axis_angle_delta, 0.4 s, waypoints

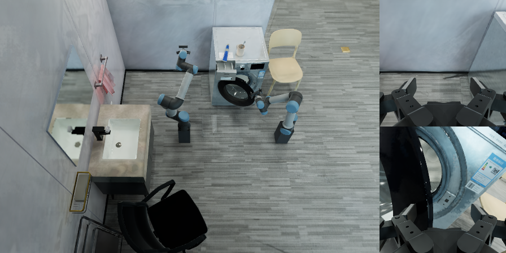R 297 -202 588, 94 4 -34, 21 -85 48, 85. L 499 603 983, 76 0 -64, 1 -100 0, 85. Camera -1782 527 3286, 51 0 -86, 1 -100 0

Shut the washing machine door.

right position: 2.5 -1.5 0.0; rotation: -0.29 -0.90 0.32 2.4
left position: 0.0 -0.1 0.1; rotation: 0.78 -0.58 0.21 0.1; gripper: 8.5
